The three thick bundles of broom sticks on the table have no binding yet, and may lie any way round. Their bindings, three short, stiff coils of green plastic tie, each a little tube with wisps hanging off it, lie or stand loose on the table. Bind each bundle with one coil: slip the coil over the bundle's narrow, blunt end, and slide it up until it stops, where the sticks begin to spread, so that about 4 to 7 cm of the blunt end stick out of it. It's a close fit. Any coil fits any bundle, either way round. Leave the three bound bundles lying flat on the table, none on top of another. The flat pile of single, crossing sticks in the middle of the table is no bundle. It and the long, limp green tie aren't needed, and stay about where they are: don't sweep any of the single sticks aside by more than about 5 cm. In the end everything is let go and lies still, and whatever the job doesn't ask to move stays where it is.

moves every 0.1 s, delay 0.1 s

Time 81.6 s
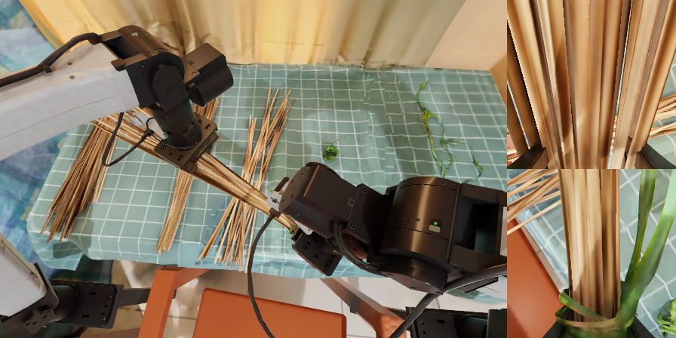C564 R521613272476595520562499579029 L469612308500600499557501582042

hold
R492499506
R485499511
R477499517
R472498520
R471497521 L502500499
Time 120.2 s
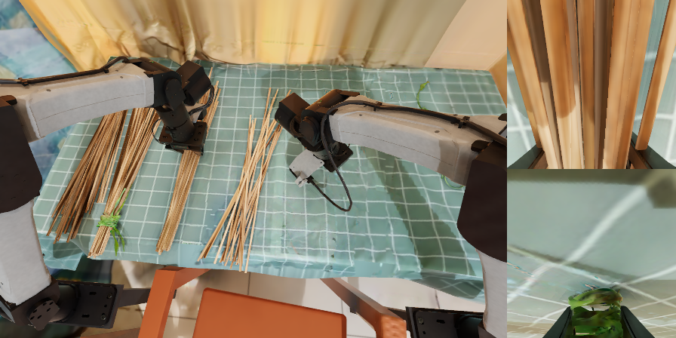C564 R548639328540587529440501580029 L456640330499600499599501485041

hold
hold
R499485499499501501490 L498486494
R499470499498502502490 L497473489
R494454491494509508490 L496461486499495501490
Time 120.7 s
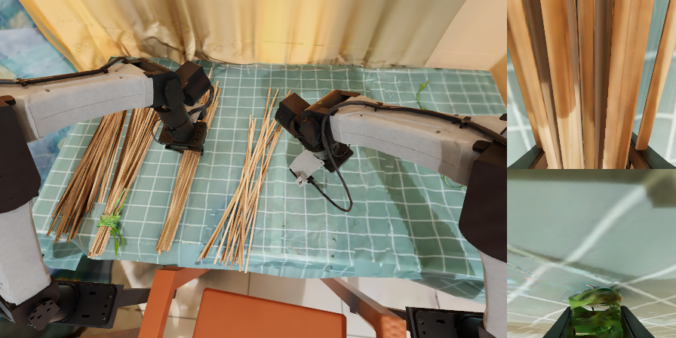C564 R548639328540587528440501580029 L456640330499600499599501485041

R488441486492517515490 L496449486500491500490
R481446470490524520490 L498447491502484499490
R478459454487528523490 L500447498505479498490
R475475441485530524490 L502451502505475497490
R470479440487531526490 L501455502505474498490
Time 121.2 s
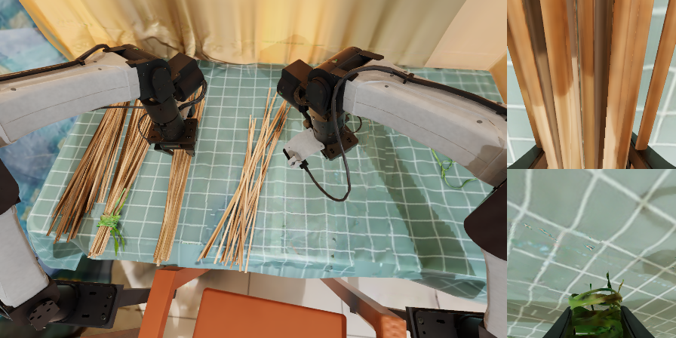C564 R543624323526596514458498591029 L453630324496600495600504500041

R464481442491532528490 L499457502505473498490
R460481445493532530490 L498457502505472498490
R457481453498533532490 L495457502505472498490
R454481460501533534490 L493458502505473497490
R451481464504533535490 L490463500505475497490
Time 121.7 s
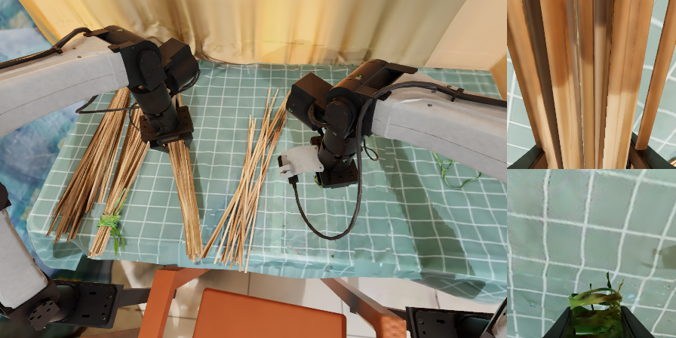C564 R535622300501600498492502600029 L452622323497600495595505531041

R448480467506533536490 L487466500505477498490
R447479470508533536490 L486472500505480498490
R446477472509533536490 L486478498504483498490
R446475474512534537490 L489483498503488499490
R445473476514534537490 L494484501504493499490
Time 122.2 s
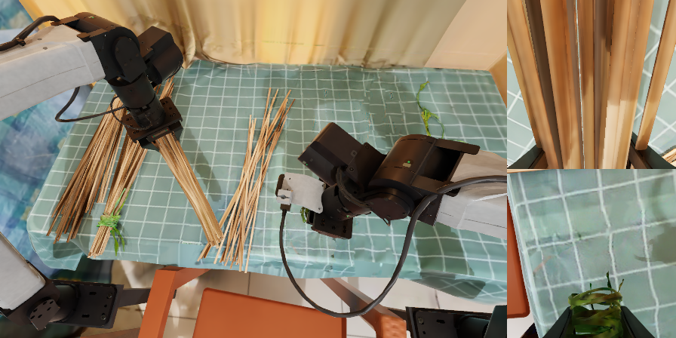C564 R525622281471595510527499596029 L447617322498600496585504553041

R446471478516535536490 L499483503504496498490
R446467481518537536490 L499483503504498498490
R448465481520538536490 L500483503504499498490
R450463480521539536490 L500483503504499498490
R453462482522538535490 L500484503504499498490
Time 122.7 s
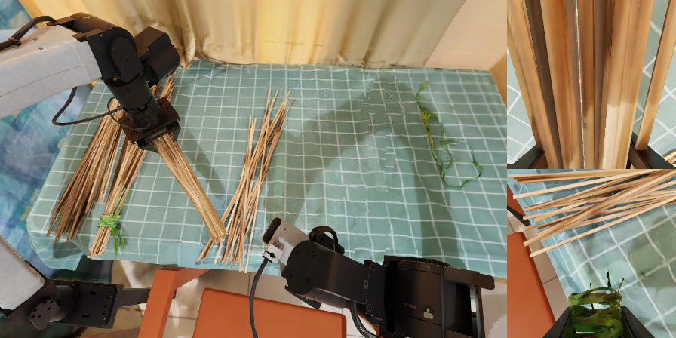C564 R510621263453580538555493583029 L447616321498600496582504557041

R455465484521537533490 L500487503503499499490
R457469498520535529490 L500492503
R454464509519532528490 L500497503
R461463523514525525490
R470467529510518520490
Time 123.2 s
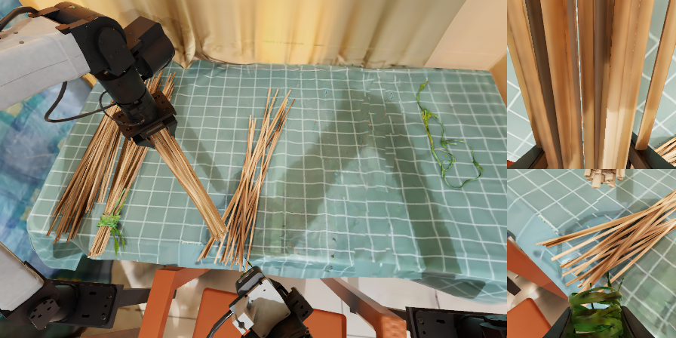C564 R495618254455556570579489560029 L447613322500600499582501557041

R482473523506511515490
R486477516504508513490
R487480507503505511490
R487482504502503510490
R488483503502503509490
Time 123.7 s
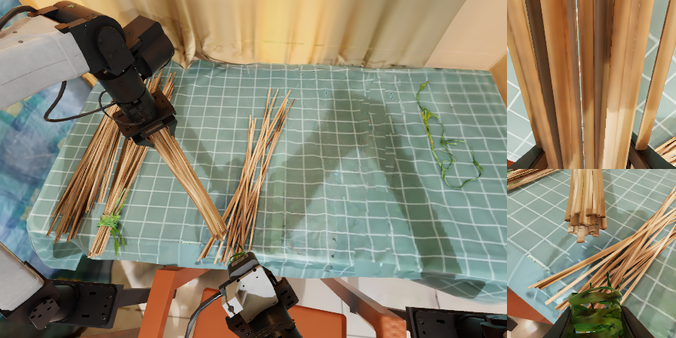C564 R492615260458548577585493552029 L447612322500600499582501558041

R488483502502503508490
R490485502502503507490
R494490502501502505490
R498496501500501503490
hold
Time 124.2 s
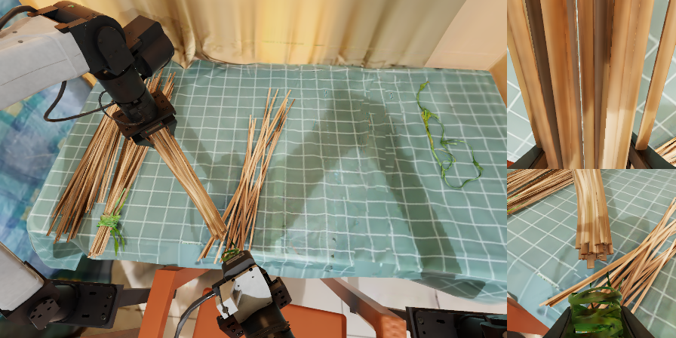C564 R489611261456543579587497550029 L447612322499600499582501558041

hold
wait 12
R499503501
R497506502
R495505506
R492505510
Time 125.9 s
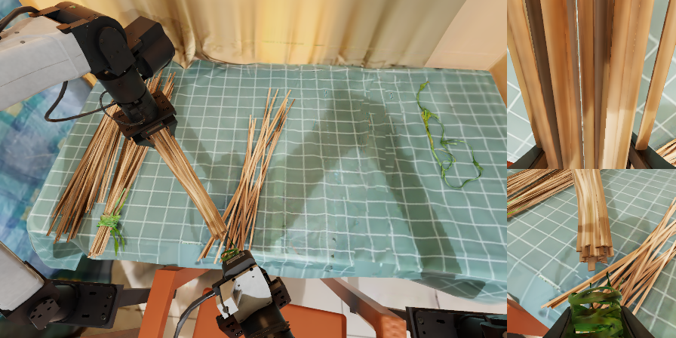C564 R489611261456543579587498549029 L447613322499600499582501558041

R491503513
R489500513
R489497507
R490495503
R492496500
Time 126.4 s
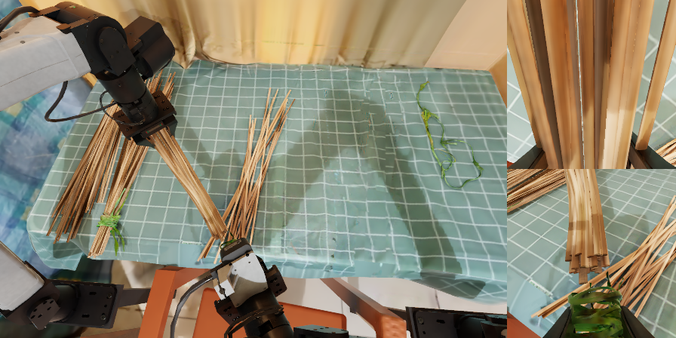C564 R488613265458544579588498548029 L447613322499600499582501558041

R493496500
R493496500
R493497500
R494497500
R497499501
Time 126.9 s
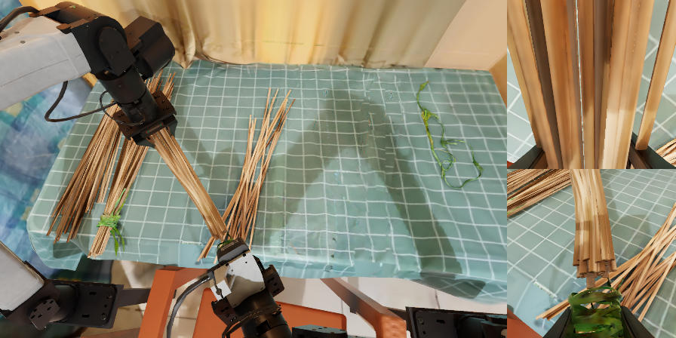C564 R486612265456544579587498549029 L447613322499600499582501558041

hold
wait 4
R500500501
R499499503
R497499506
R496499508
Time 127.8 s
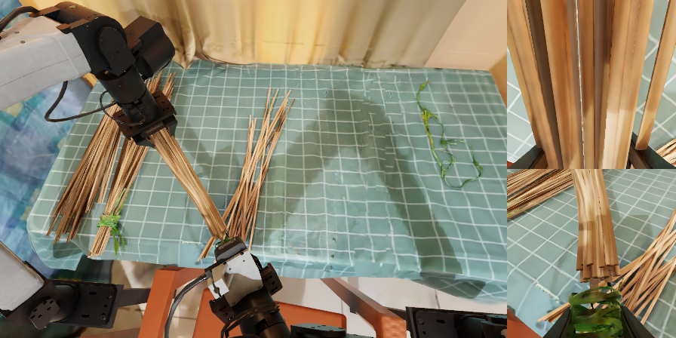C564 R486612266456544578587498550029 L447613322499600499582501558041

R495499508
R495500507
R494499507
R494499507
R493498509
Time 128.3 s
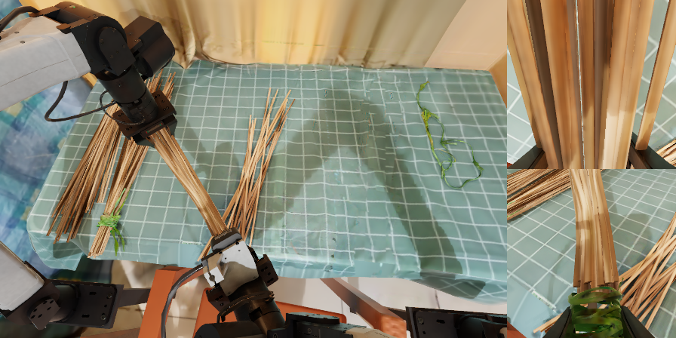C564 R484612269456544579587498549029 L446613323499600499582501558041

R493500509 L501500498
R495500506 L501500498
R497500503 L501500498
L501500498
L501500498
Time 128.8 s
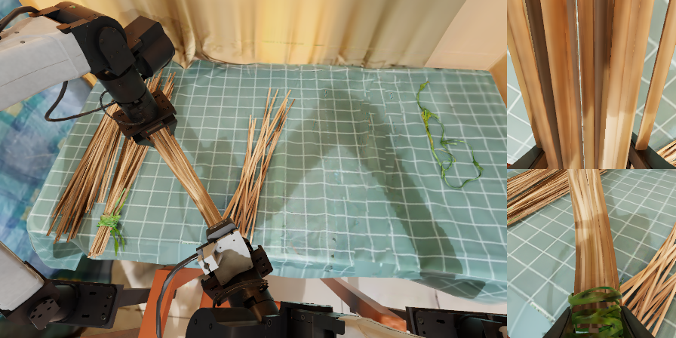C564 R482612272456544579587498549029 L446613323499600500582501558041

L501500498
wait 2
R495500506
R491500513
R487501521500501500490
R485501525
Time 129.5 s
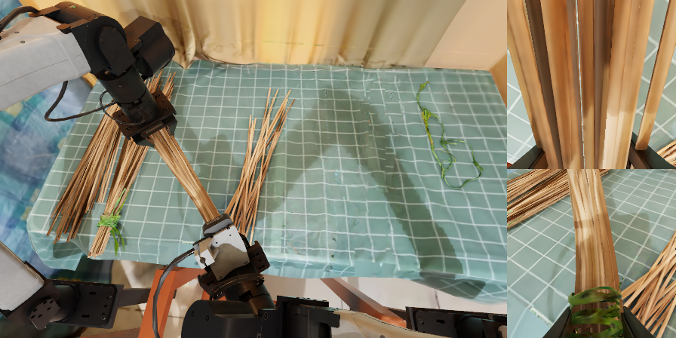C564 R481612274456544579587499549029 L446613323499600499582502557041

R485501526
R485500525
R487501522
R488501519
R490501516
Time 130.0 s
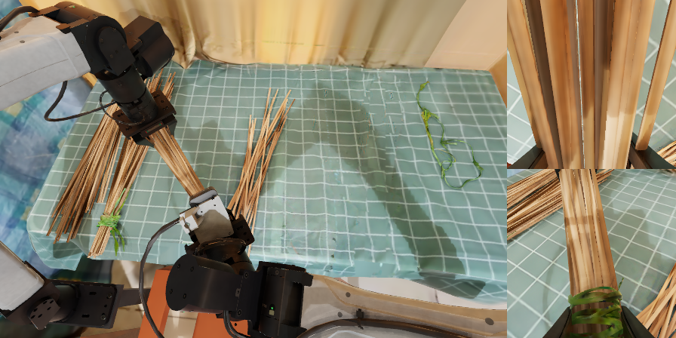C564 R475612285457544579588499548029 L446613323499600499582501558041

R490501514
R493500510 L502500497
R496498508 L505500496
R501497501 L506500494498501497490
R504496496 L506500494498501497490
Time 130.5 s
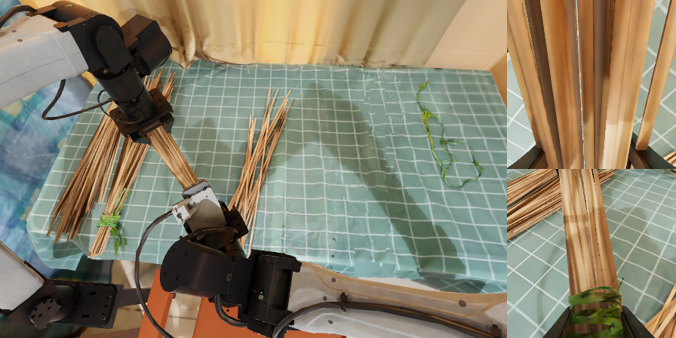C564 R473614288457545579587497549029 L444613324496600501581502559041

R504496497 L506500494498501497490
R504497497 L506500494498501497490
R504496498 L505500494498501498490
R503496497 L504500494498501498490
R503495498 L504500495498500498490
R503495498 L504499495498500498490
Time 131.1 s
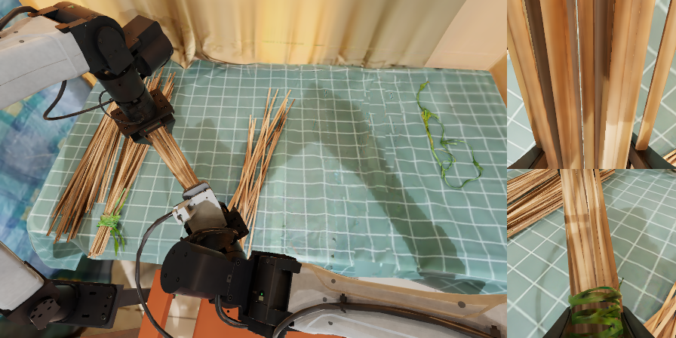C564 R473614287457545579587496549029 L445613324497600501581502558041

R503495499 L503498496
R502495500 L502498497
R501496501 L501498498
R500497501 L500498498
R500497502 L499498498
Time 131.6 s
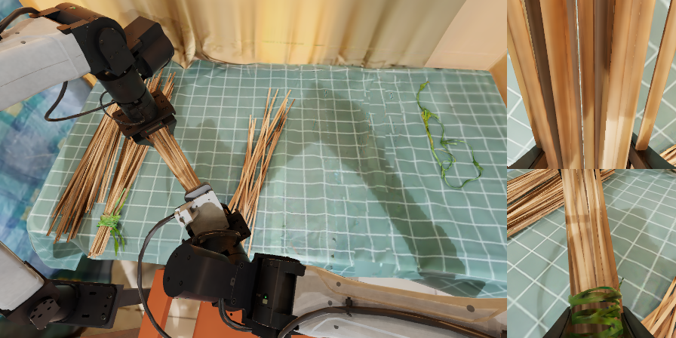C564 R474614286457545578587497549029 L446613323498600500582501558041

R499497502 L499498498
R499497501 L499498498
R499497501 L499498499
R499497502 L499499499
R500497502 L500498499
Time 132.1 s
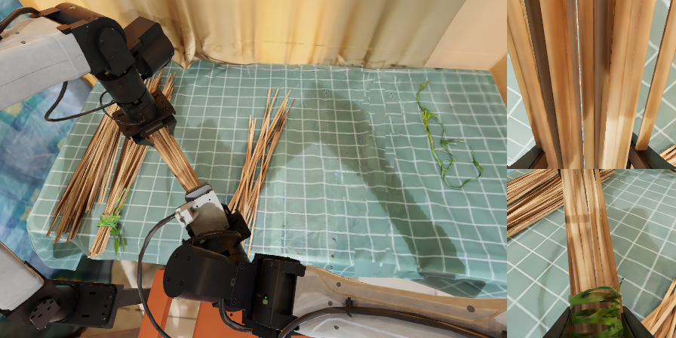C564 R474614286457545578587497549029 L446613323498600500582502558041

R500497502
R500497502
R500497502
R500497502500500501538
R500497502500500501538
R500498502500500500531
R502501502 L495500502501503502490
R502502502 L495500502501503502490
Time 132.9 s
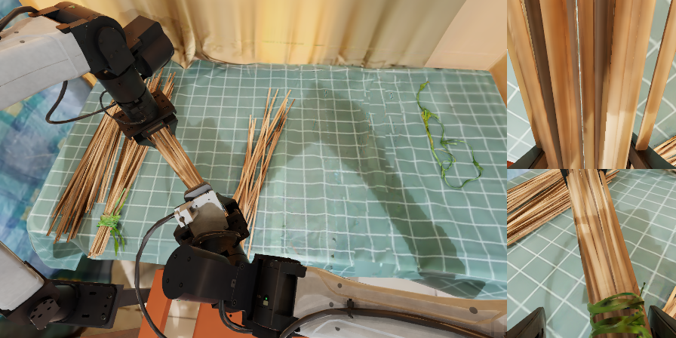C564 R473612286456544578587500549065 L447613323501600499580500560041

R502502502 L495500501501503502490
R502502502 L495500501501503502490
R503502501 L495500502501503502490
R504502500 L495500501501503502490
R506487496 L495500501501503502490
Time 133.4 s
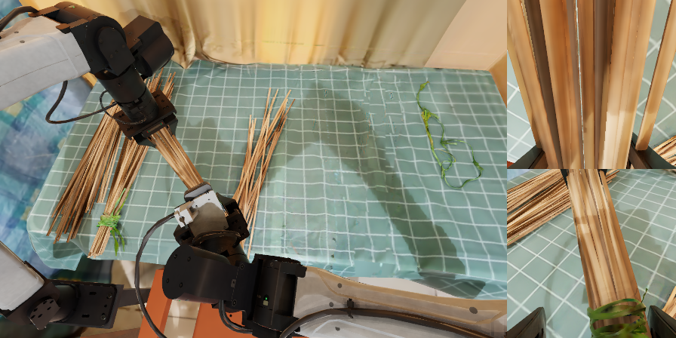C564 R473612286456544578587500549065 L447613323501600499580500560041

R508473492 L495500501501502502490
R512460483 L495500501
R515453474 L496501505503498502490
R518465464 L502503513505501502490
R519482458 L508504519506505502490
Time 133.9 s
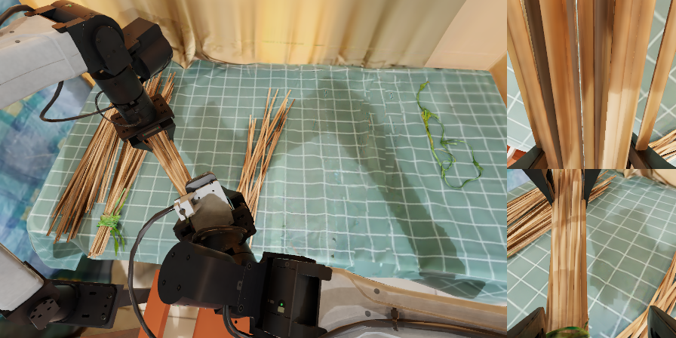C564 R477601285457543580588500547065 L447612319501600494584502554041

R512499464499498496500 L513508521507512502490
R509512475499499495500 L517513523506518502490
R507515486499500494500 L514523522505522502490
R505513488500499495500 L512528523505524502490
R504511489500499496500 L509529523506525502490
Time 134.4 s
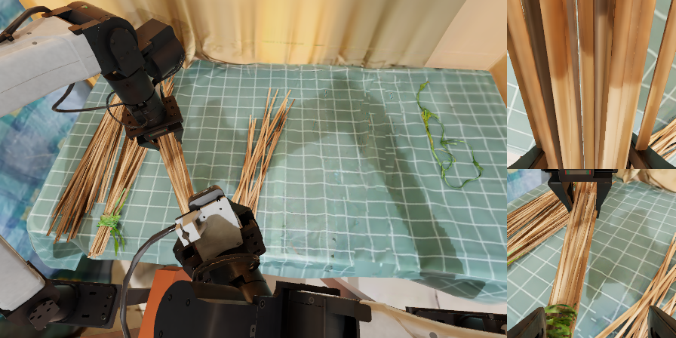C564 R480595278457543579588501548065 L452613319501600494594501535041

R503511489500499496500 L508531522506526501490
R502508490500499497500 L506535521506526502490
R500504491 L505537521505526502490
R500503495 L505538523506525502490
R500502499 L505538524506523501490
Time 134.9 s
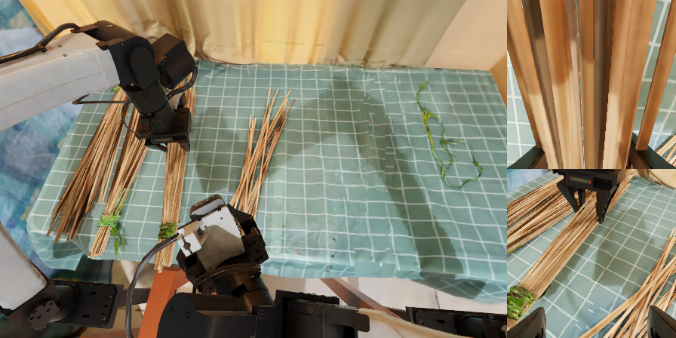C564 R481598275457544579588498548065 L454621321501600494600499502041

L505543527506515501490
L506549530506508501490
L505548530506502502490
L504544529506499502490
L502531525506498501490
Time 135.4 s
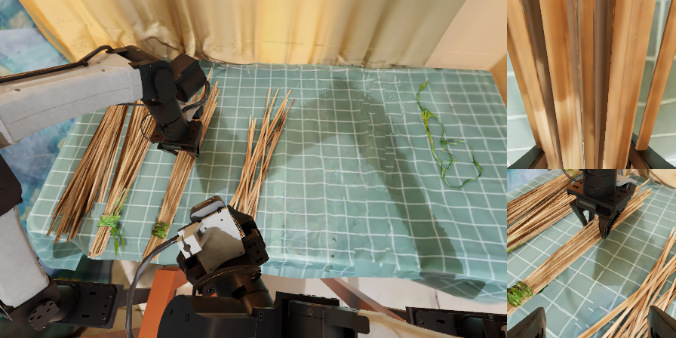C564 R481598275458544579588498548065 L456633324500600494599499483041

L500521522507497501490
L499515519506497501490
L498514517505497502490
L498513517505497502490
L498513517505496502490
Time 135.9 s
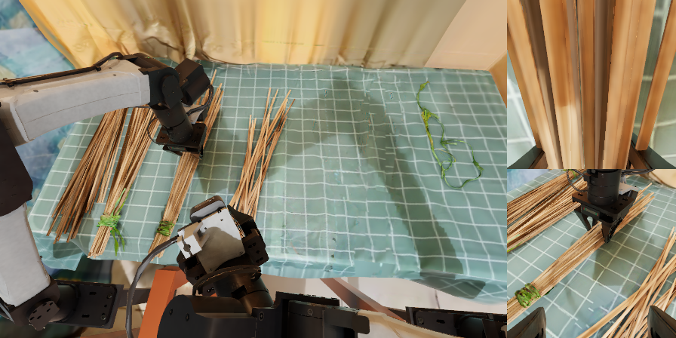C564 R481598275458544579588498548065 L457636326501600495598498482041

L498512515505496502490
L498508512504497501490
L499503508503497500490
L500500504
hold
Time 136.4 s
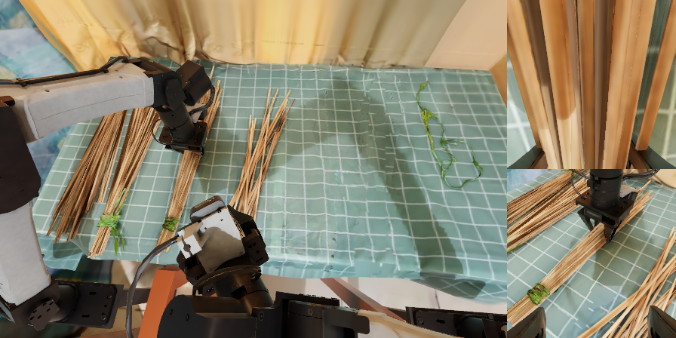C564 R481598275458544579588498548065 L456639330499600499599501484041

hold
L501500500500500500540
L501500500500500500540
L501500500500500500536
hold
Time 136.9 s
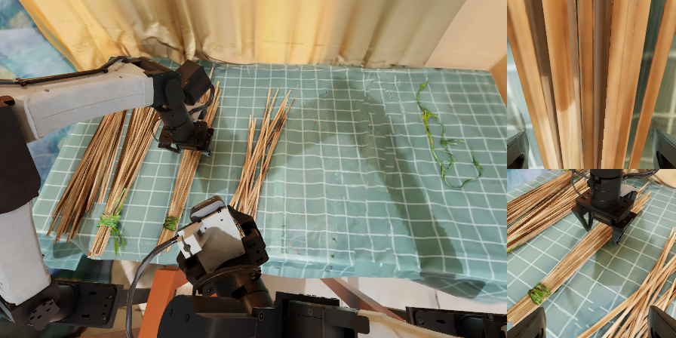C564 R481598275458544579588498548065 L456639330499600500599501485079

L500500498
L500500498
L500500498
L500500498
L500485498
L499470498
L500454499
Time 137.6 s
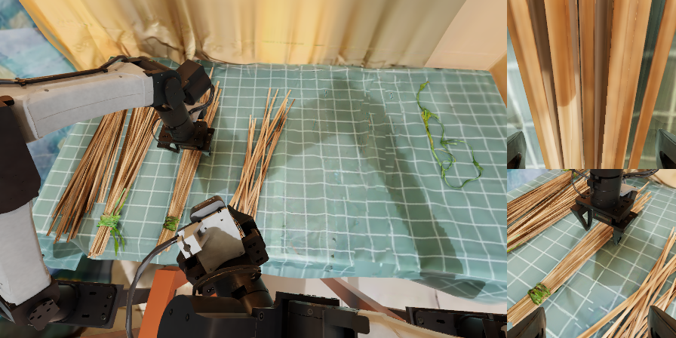C564 R481598275458544579588498548065 L456638330499600500599501485082

L499443499
L498443496
L496446493
L494462490
L493476490
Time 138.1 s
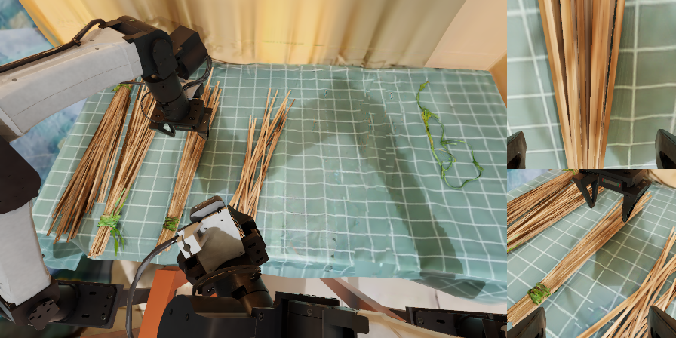C564 R481598275458544579588498548065 L458622332500600501599500485082

L494486491
L497487494
L499487496
L499487498
L499487499
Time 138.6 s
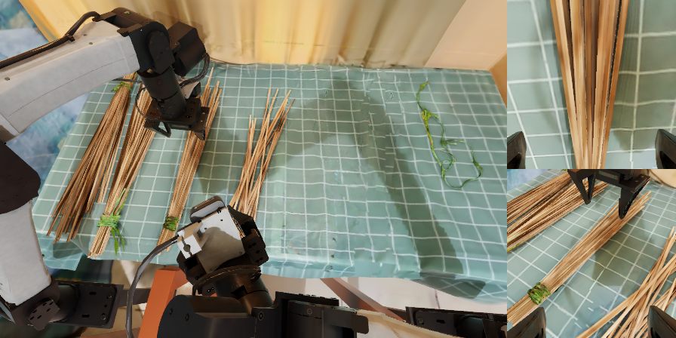C564 R481598275458544579588498548065 L456620330498600498599502485082

L500490499
L501494500
hold
hold
L500502501
